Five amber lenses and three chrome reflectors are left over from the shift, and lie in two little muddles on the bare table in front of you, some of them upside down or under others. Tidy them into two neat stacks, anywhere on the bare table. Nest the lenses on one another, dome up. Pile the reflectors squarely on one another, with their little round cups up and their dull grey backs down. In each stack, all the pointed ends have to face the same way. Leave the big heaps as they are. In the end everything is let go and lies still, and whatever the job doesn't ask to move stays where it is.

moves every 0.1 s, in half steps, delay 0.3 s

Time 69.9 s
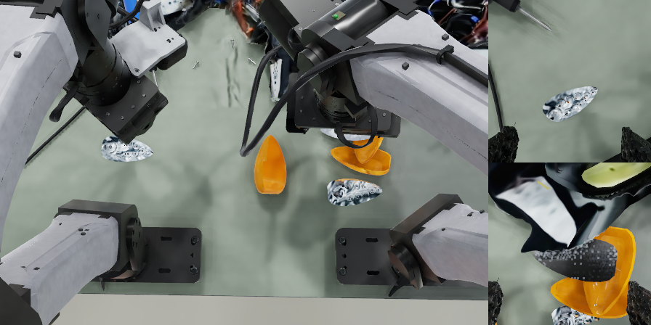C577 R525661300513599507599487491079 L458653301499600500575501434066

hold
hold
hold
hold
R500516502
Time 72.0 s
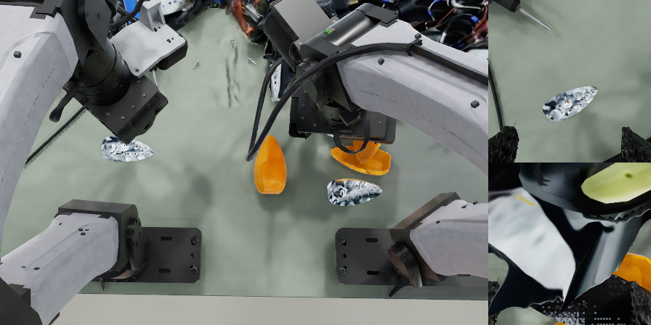C577 R527671301516598507598485488079 L458653301499600500575501434066

R492502499
R492502497
R492502497
R494502497
hold
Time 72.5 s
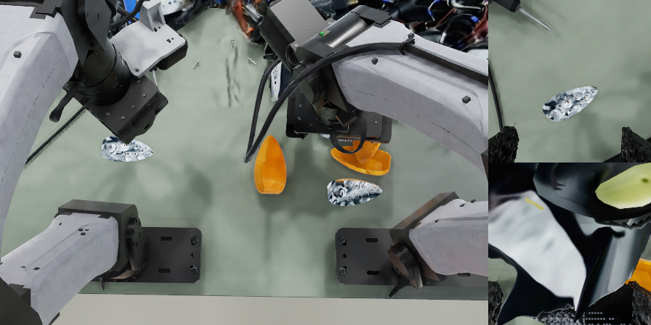C577 R526672302516599507598485489079 L458653301499600500575501434066

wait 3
R500504498
R500504498
R498506500
R500500500
hold
R500498500
R500496500
R502494500
R502492498
R502490498
R502488498
R502488498
R504486499
R504486499
R502486498
R502486498
R502488498500500500495
R502488498500500500495
R500488500500498500495
R500492502500498500495
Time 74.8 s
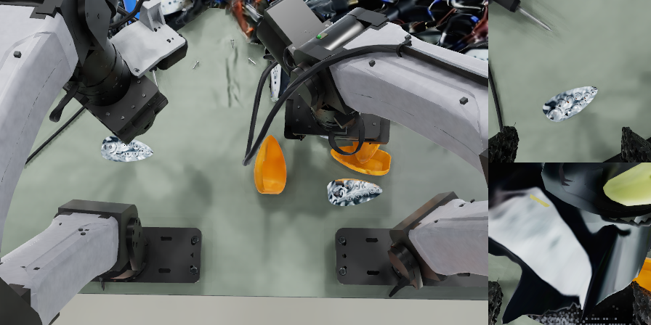C577 R526673301516599507598485490079 L458653301499600500575501434066

R497494504500498500495
R497496504502500500495
R500498502502500500495
R500500502502500500495
R500500502500500500495
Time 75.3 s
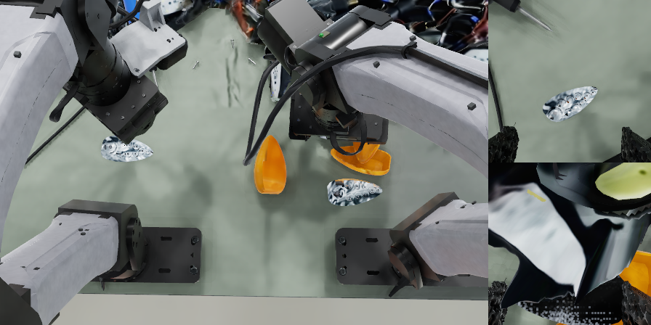C577 R526671301516599507598485490070 L458653301499600500575501434066

R500502500500500500495
R500502500500500500495
hold
hold
hold
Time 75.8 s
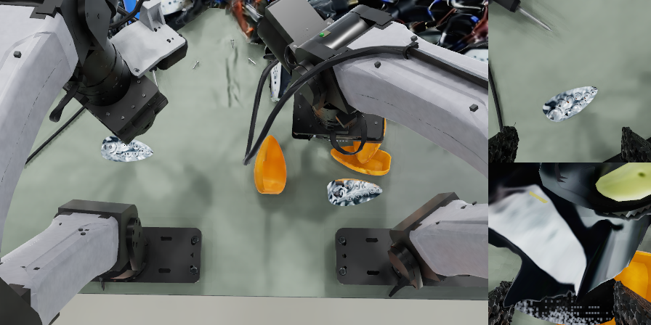C577 R526671301515599507598485490061 L458653301499600500575501434066

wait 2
R499498496
R497496491
R498496487
R499494484
R499488484
R501484482
R501476484
R498470486
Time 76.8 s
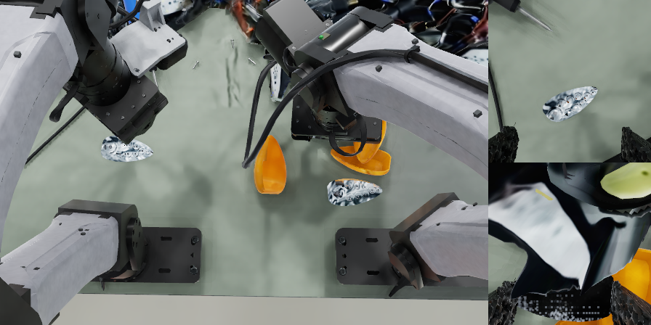C577 R525670301515599509599486491059 L458653301499600500575501434066

R496470489
R498476489
R502486490
R501492492
R501494494
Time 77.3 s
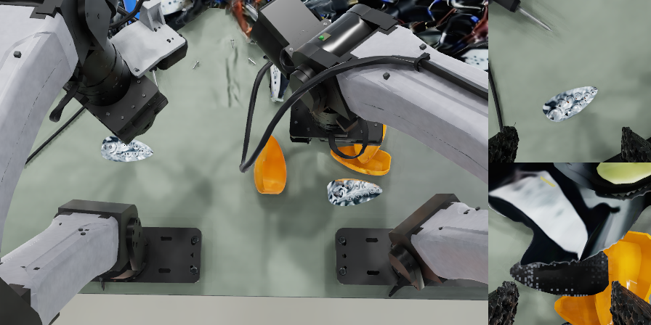C577 R524666299515599508599486492059 L458653301499600500575501434066

R499494496
R498494498
R498494500
R500496500
hold
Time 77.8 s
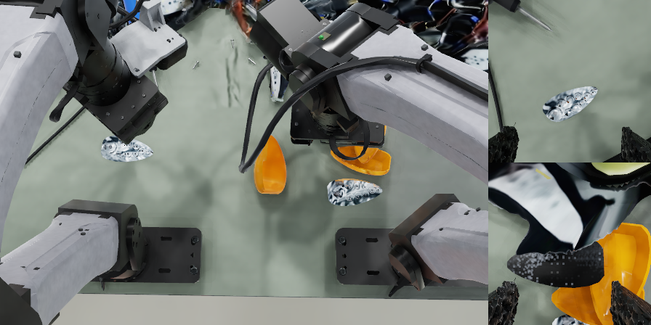C577 R525665298516599507598485491059 L458653301499600500575501434066

hold
hold
hold
R528482491503522484495
R556464481503544470495
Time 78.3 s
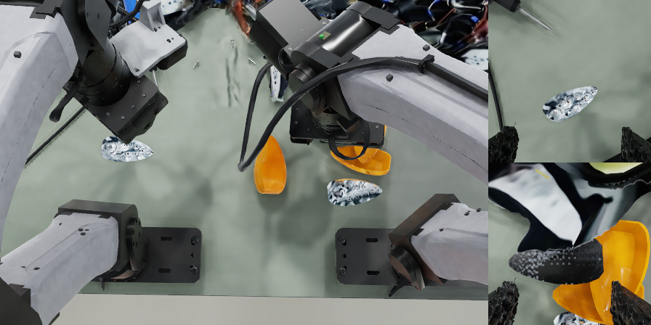C577 R525665298515599507598485489059 L458653301499600500575501434066

R574480480506552463495
R583504480506550463495
R570524482505534470495
R558534484500522478495
R542532489499512484495
R531530497500506490495
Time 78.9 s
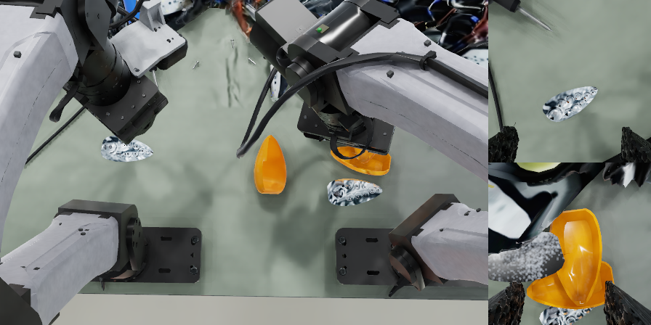C577 R531661296529596506591475468051 L458653301499600500575501434066

R522526500499504492495
R518524501499502494495
R514522502499500494495
R514520500499500494495
R514520500499500492495
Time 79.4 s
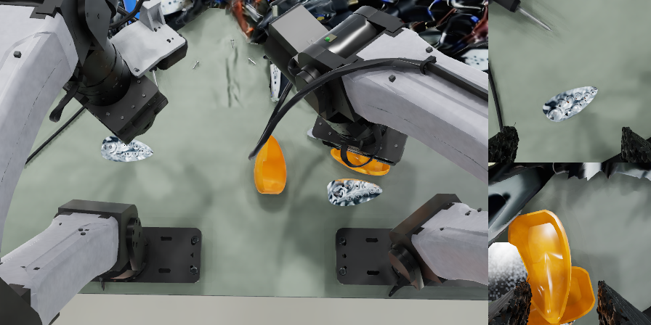C577 R536664294534594504587470462043 L458653301499600500575501434066

R514518500499500492495
R514518500499500492495
R512514500499500494495
R508508503500500498495
R504502503500500500495
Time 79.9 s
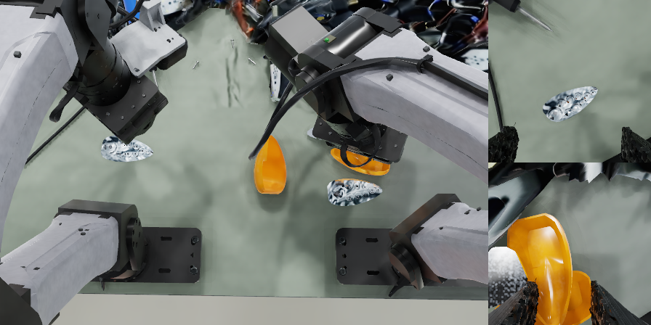C577 R537665294535594504587469462034 L458653301499600500575501434066

R502500500500498500495
R500500498498498500495
R500500498498498500495
R500500498498498500495
R500500498498498500495
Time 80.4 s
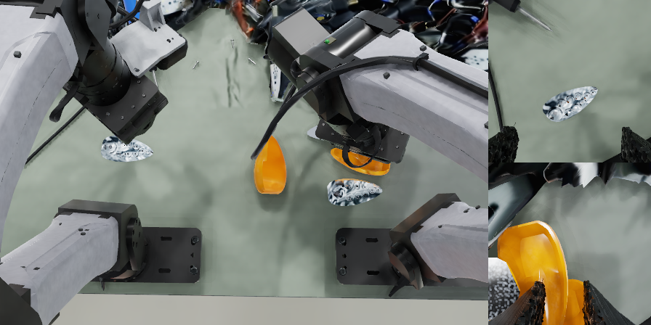C577 R538667295537593504586468461026 L458653301499600500575501434066

R500500498498498500495
R500500498500500500495
R500500498500500500495
R500500498500500500495
R500500498500500500495
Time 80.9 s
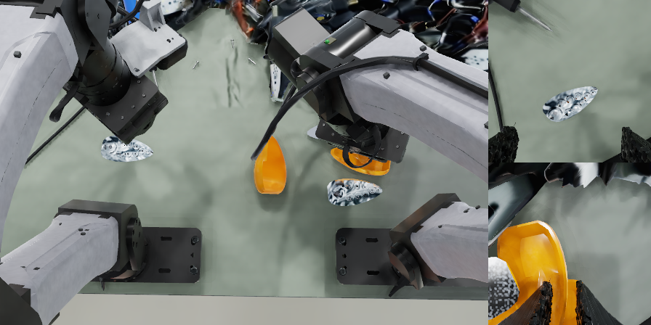C577 R538667295537593504586467462017 L458653301499600500575501434066

R500500498500500500495
hold
hold
hold
hold
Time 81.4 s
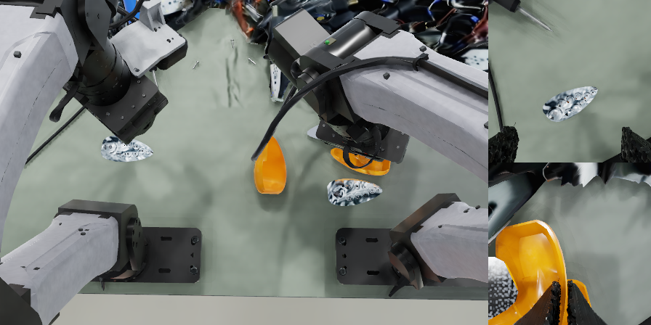C577 R538667295537593504586467462007 L458653301499600500575501434066

hold
R500498500500500500495
R500498500500500500495
hold
hold
hold
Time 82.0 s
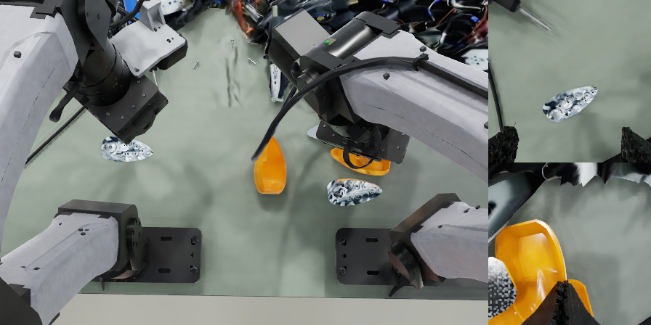C577 R538667294537593503586467462003 L458653301499600500575501434066

R504496499500500500508
R511496498
R521494496
R530492493
R525484494
R517478495
R514470492
R514464492
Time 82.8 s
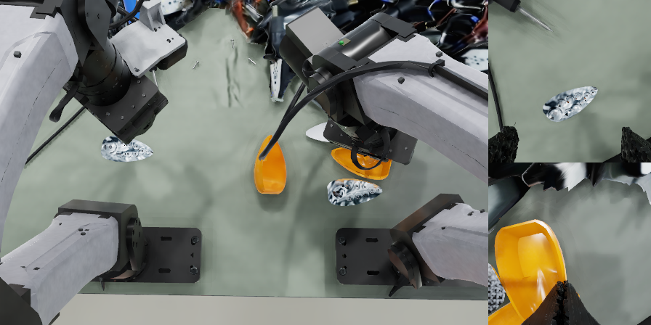C577 R540666294536593504586469460003 L458653301499600500575501434066

R509462497
R506464501
R504474501
R504480501
R504484503
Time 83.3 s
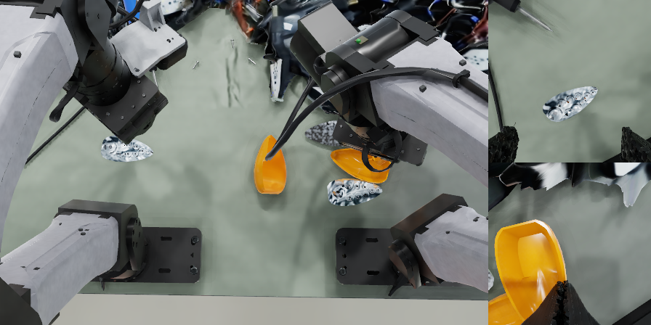C577 R542663293536593504587468461003 L458653301499600500575501434066

R501484504
R501484506
R501486506
R501488506
R502494502
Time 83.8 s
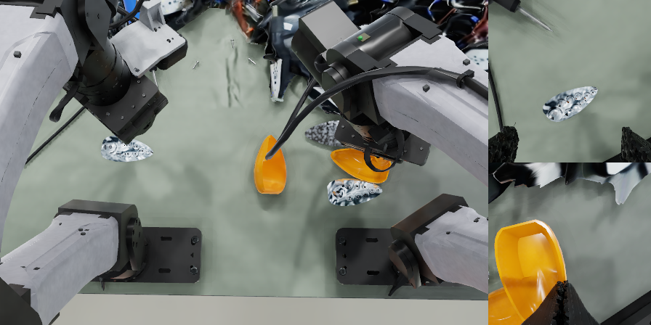C577 R543661293537593503586467462003 L458653301499600500575501434066

hold
hold
hold
hold
R472480509491528527500 L533484510506516465500
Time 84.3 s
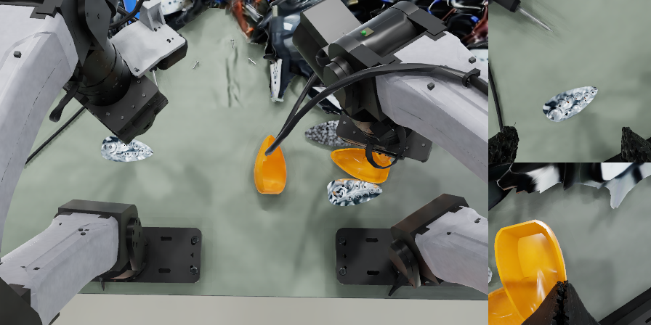C577 R543660293537593503586467462003 L458653301499600500575501434066

R444460517481556553500 L566466519512530429500
R419446523469578574500 L597450529526544399500
R403452510459584584500 L618438535540554385500
R393456496450586591500 L630434533555560380500
R384450492447588596500 L632428535567558380500
R376440499444588600500 L634426533582552380495
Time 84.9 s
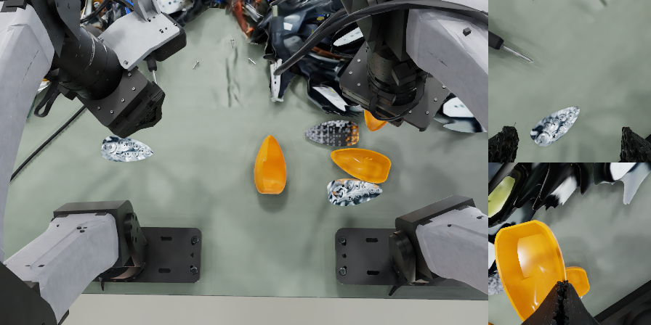C577 R538652300514599494578485440003 L464650303527596504566484427066

R373432507442588604500 L634422533590546379500
R372422514439586607500 L612424532577530404500
R372414523438586611500 L590424530561520427500
R373406529438582615500 L557432524543512453500
R377404532435578621500 L529444517526506468500
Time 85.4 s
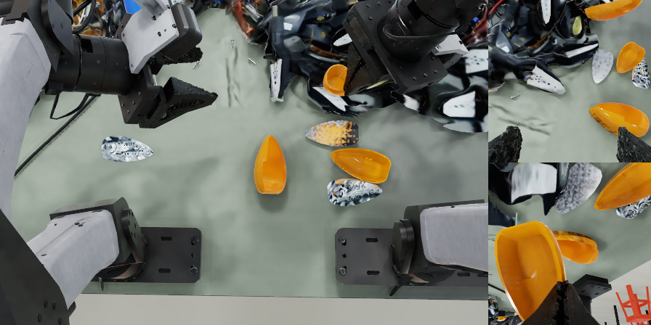C577 R523643303455586477541498409003 L486642309582555515528483405061

R410428529451556593500 L513462508512504478500
R444442529473534564500 L509476497505504485500
R467450525489518541500 L509482493502504486500
R477466514495510530500 L507484493502502488500
R480474509496506524500 L505488493502502490500
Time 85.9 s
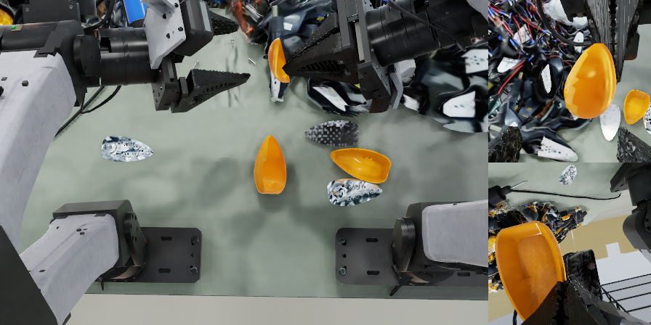C577 R505632306410543488502477403003 L494636313592534519520499402061

R483480503497504520500 L505492493501502492500
R486484502497502518500 L503496494
R492488501498502514500
R494490501500500510500
R498494500
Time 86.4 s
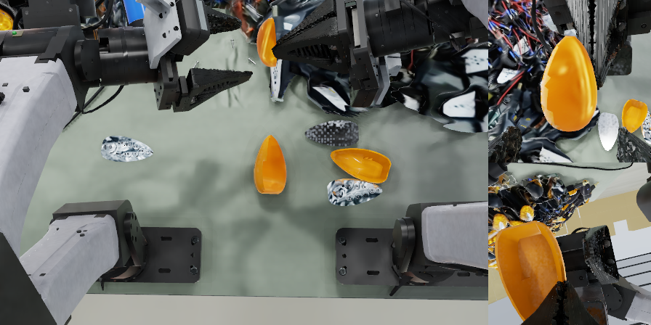C577 R502629309406533492499475403003 L495634312594528518519499402061

hold
hold
hold
hold
hold
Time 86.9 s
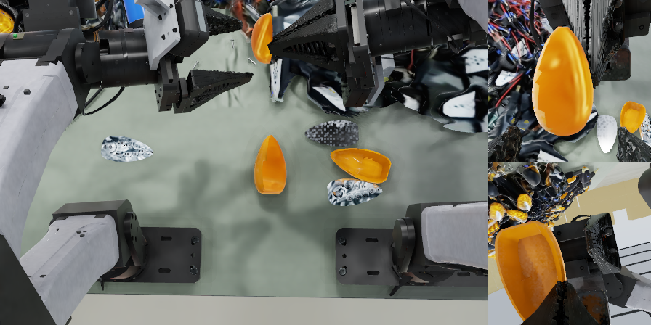C577 R502627309404527493500474403003 L495633312594527518519499402061

hold
hold
hold
hold
hold
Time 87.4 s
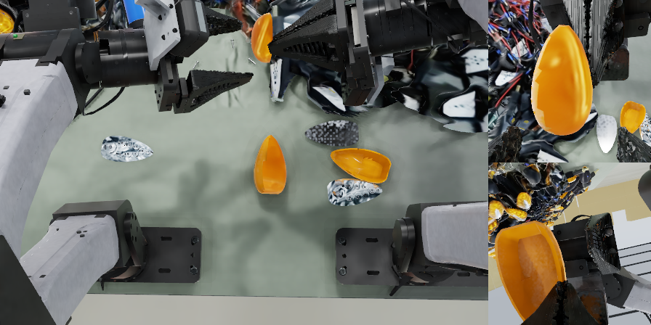C577 R501627309404527493500476403003 L495633312594527518519499402061

hold
hold
hold
L510502504
L519504507
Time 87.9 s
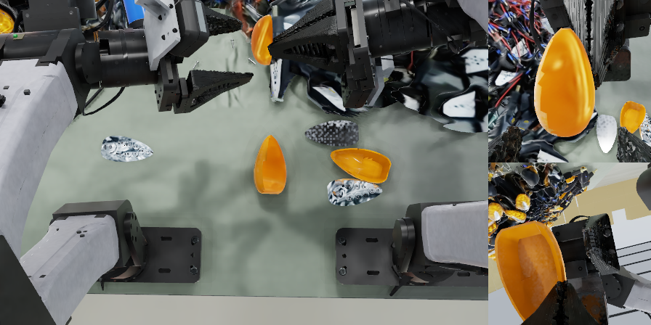C577 R502627308404527492500474403003 L495633312594527518519499402061

L524504512502498502500
L523500518504494503500
L516498523504492503500
L512496522504492503500
L504496523504494503495
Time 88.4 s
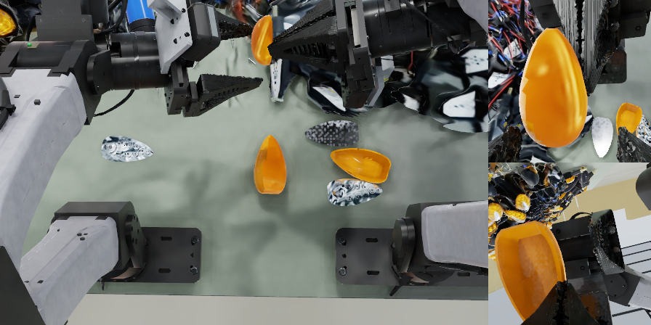C577 R502627308404527492500474403003 L498634311595528516517498401061

L501498518504494503495
L500498514502496502495
L500498512502496502495
L500500510502496502495
L500498510502498502495
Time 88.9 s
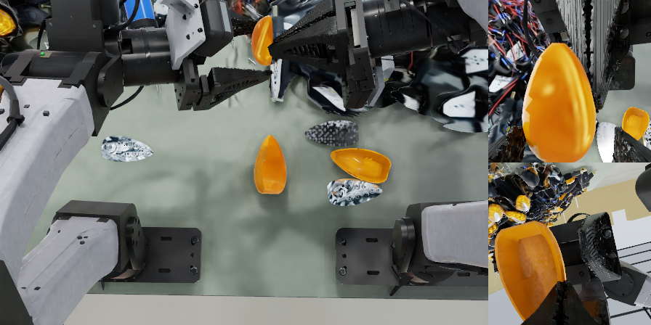C577 R502627308404528492500474403003 L500634312594528518519500402056

L499498508502498500495
L499498506502498500495
L499498506502498500495
L499500504500500500495
L500500502500500500495
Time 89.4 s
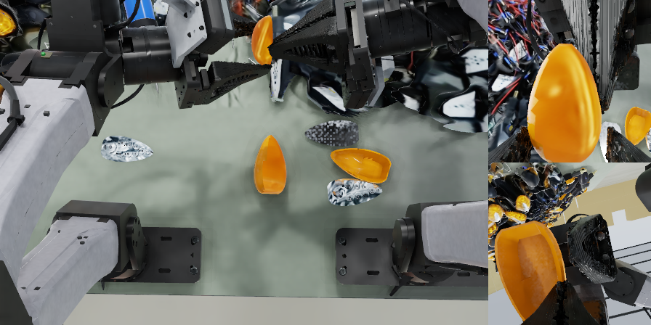C577 R502627308404528492500474403003 L500634313594529519520500402047

L500500502500500500495
L500500502500500500495
L500500502500500500495
L500500500500500500495
L500500500500500500508
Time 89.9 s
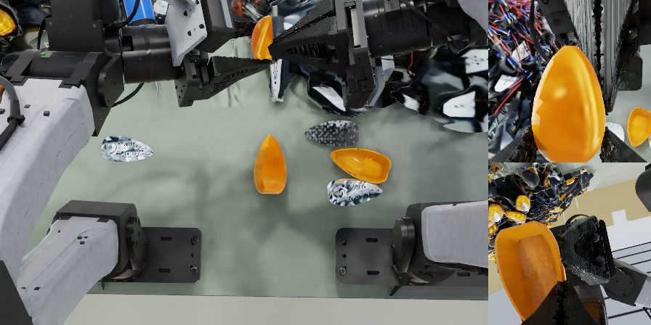C577 R502627308404528492500474403003 L500634314594529520520501402041

hold
hold
hold
R500498500500500500526
R500498500500500500526
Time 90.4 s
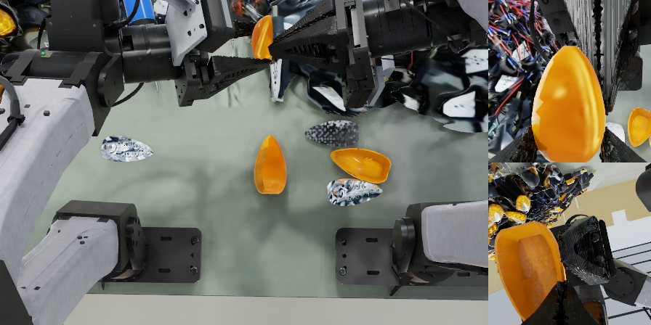C577 R502627308404528492500474403003 L500634314594529520520501402041

R500500500500500500515
hold
hold
hold
R502500498 L496500499
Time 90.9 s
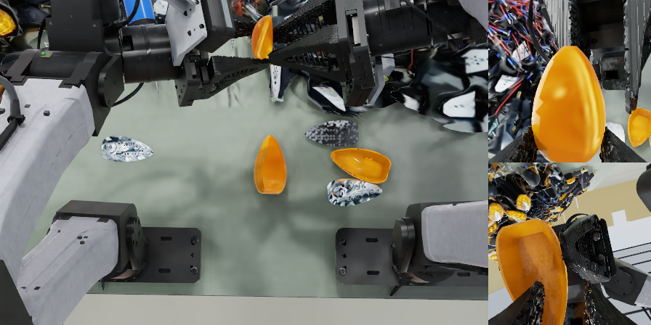C577 R502627309404528492500475403028 L500634314594529520520501402041

R504500499 L494498499
R522484502 L470504495496500513500
R539468507 L447512487493500527500
R566502495514480466508 L459520469455498535500
R581542467526456433508 L486536439414496538500
R591578445532440406512 L508550416381488542500
R604598437537434391508 L510554408368476550500
R616606439541436381512 L505552410369460565500
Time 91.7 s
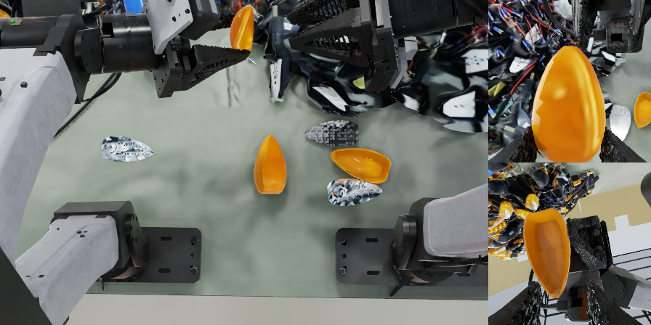C577 R508625312407535492500479402033 L495634315589540521524496403041

R623602446552438377508 L501550413373448578500
R631606460558444374512 L498550415387434590500
R638610475564452373508 L492550419399424602500
R609578505550470407500 L487552421424412613500
R576540529538490442500 L484552426444402622500
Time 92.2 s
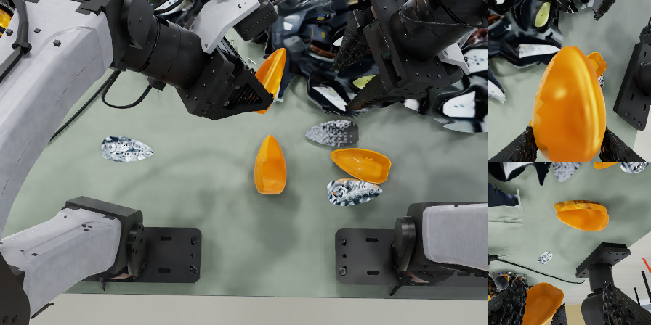C577 R524641300453586479531493405052 L500643301569572489545446429041

R547514547528502468500 L480554438468408612500
R528508535520504481500 L475554455489412600500
R520508526515504486500 L469556480500432571500
R517508521512504490500 L470556497504452547500
R512506514510504492500 L473540505505470527500
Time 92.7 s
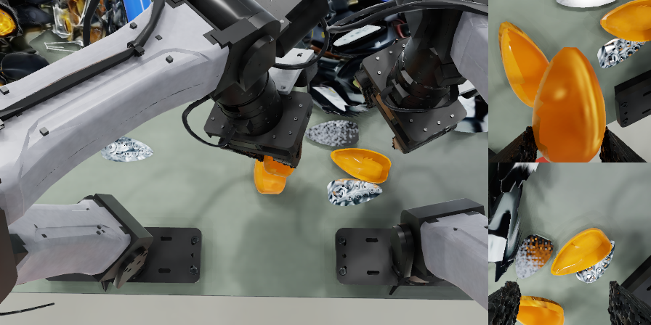C577 R537652296495600492547495412057 L505653285522594474593471477041

R507504509507502495500 L475528504503484519500
R503500505 L478516500502492513500
L480510499500496510500
L478510496500496512500
L477510494500498512500
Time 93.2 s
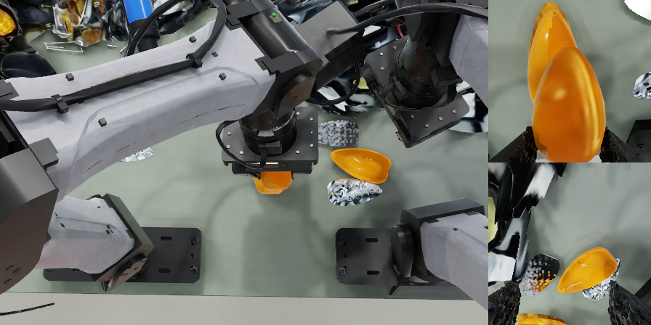C577 R539653298500600497545497411057 L504660283508597478600492499041

L479510494498498510500
L483506493499500508500
L489502494
L492500497
L493500495
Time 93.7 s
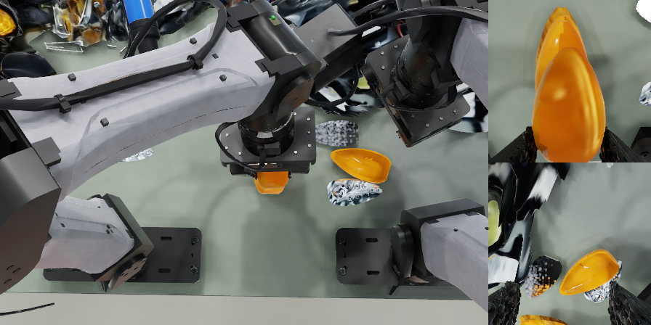C577 R539653299501600498545498411057 L502661284506598479600494501041

L493500495
L495500495
L497500495
hold
hold
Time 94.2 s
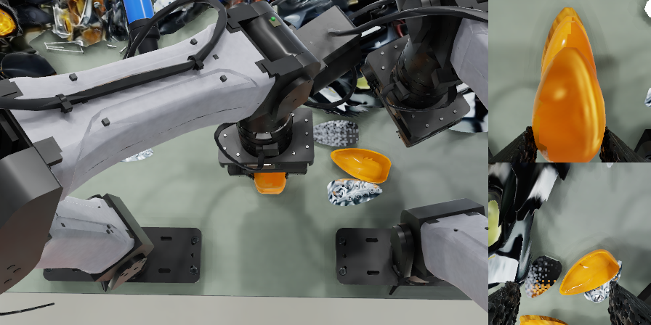C577 R539653299501600498545498411057 L502661284504598479600496501041

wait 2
L502508498498502502500
L502514498495506505500
L502518498495506503500
L506516501
L508514503
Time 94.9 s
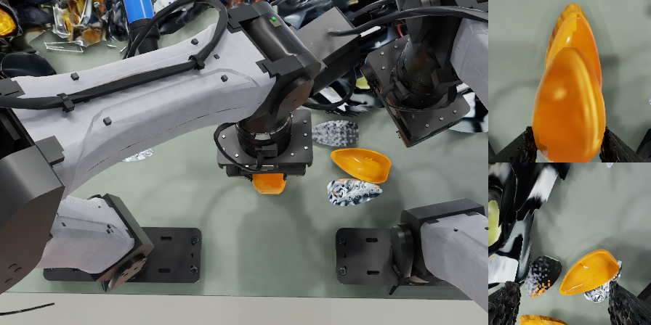C577 R539653299501600498545498411057 L501662283503597478600498501041

L510516504503504494500
L513518506503504494500
L517518509503504492500
L518518511503504492500
L516520511503504492500
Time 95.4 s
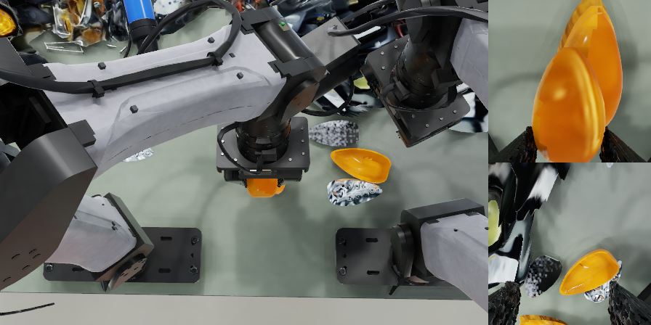C577 R539653299500600498545498411057 L499665282498597475600502501041

L514518511505504493500
L510514510505504495500
L508514510505504495500
L507512509505504497500
L507512509505504497500
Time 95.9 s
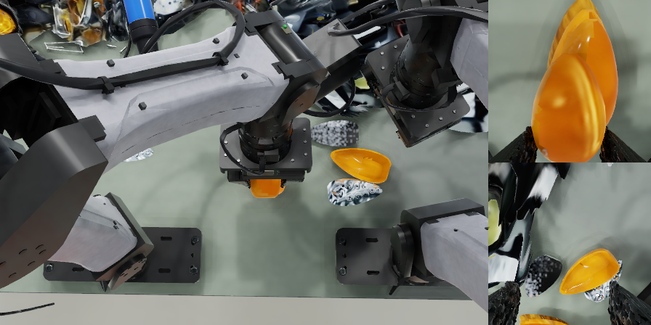C577 R539653299500600498545498411057 L500667282500597474600501501041

L505508507
L503506507
L499502504
L504498503
L502498502
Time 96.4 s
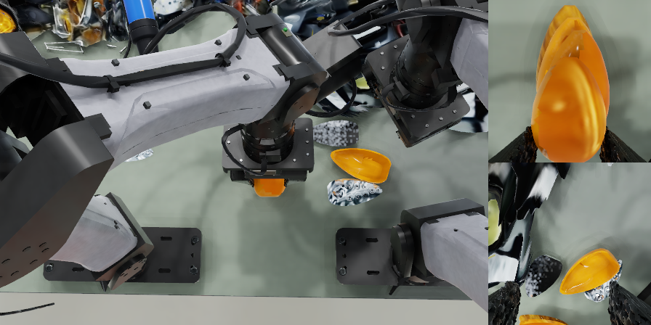C577 R539653299500600498545499411057 L501668282501597476600499500041

L502498502500500498517
L504498503500500498517
L504496501500500498510
L504496499
L504496499
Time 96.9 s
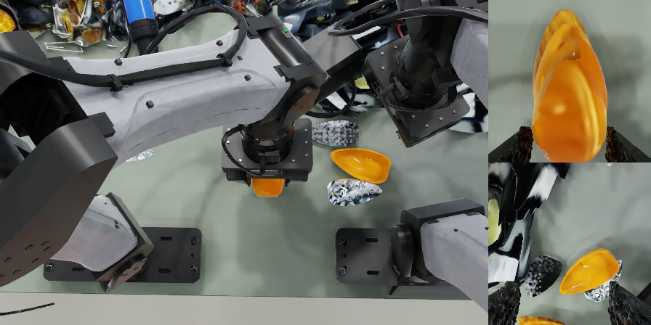C577 R539653299500600498545498411057 L501668283500597476600500499048

L504496499
L504492499
L504488499
L504470499
L504452501
R495502493494456497500 L475436514506484499500
R488504486489412492500 L446424529513470498500
R485508481483374491500 L396428549522448504500
R487510482480356486500 L360440561527432511500
R495510483478350486500 L338458557525426519500
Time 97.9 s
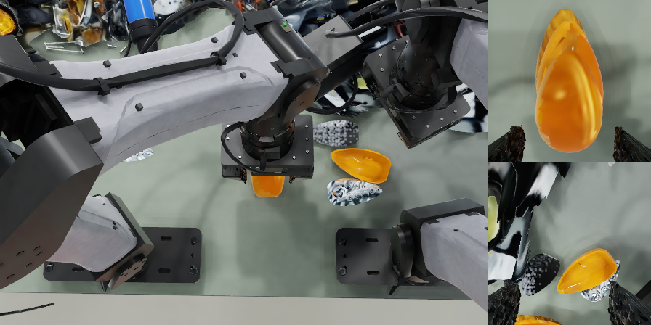C577 R539653298500600498548498412057 L501666283500597477600499499057

R494508485476346486500 L333466550520424524500
R496506485474346487500 L386478525511450520500
R496504487472344487500 L438488504504476515500
R496504489469346489500 L479494490501496508500
R495502491467344490500 L487494492
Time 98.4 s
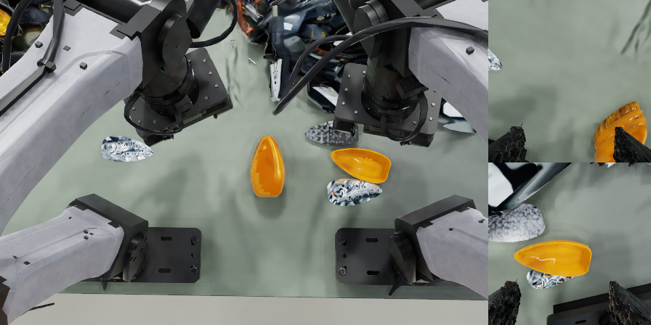C577 R535654294508599490597490477057 L478654298506600498591495542057

R495506491465348490500 L489494492
R497510491463352490500 L492494490
R507524495471390489500 L491494492
R517536497479426490500 L495496493
R518532501489458492500 L497500495
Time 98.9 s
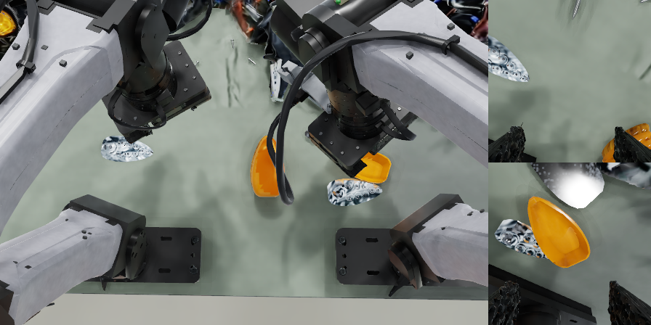C577 R531656289524596487567493574057 L471653300501600500586499551057

R506522511496476497500
R497512520502486498500
R497510518504490499500
R497508516504492499500
R498508514502494498500
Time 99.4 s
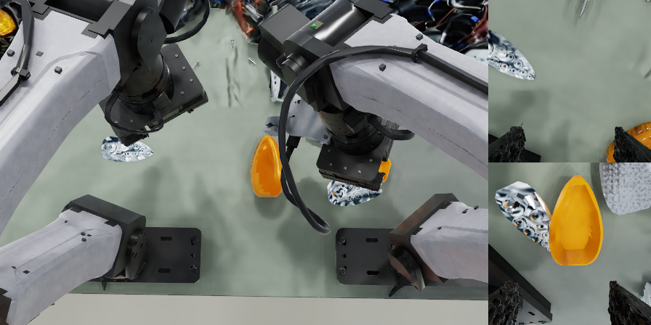C577 R533660286532594486534502594057 L470653299500600500586500551057

R498508512
R499506508
R499502506
hold
hold
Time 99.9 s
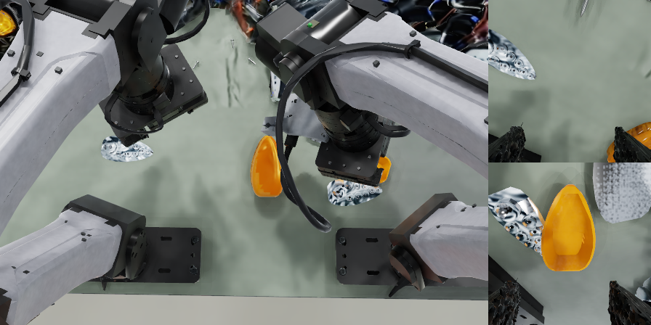C577 R533661288533594487531502595057 L470653299500600500586500551057

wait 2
R507512497495504503500
R513524494492506509500
R515534493490506508500
R510534492492504509500
R501534494494500509500
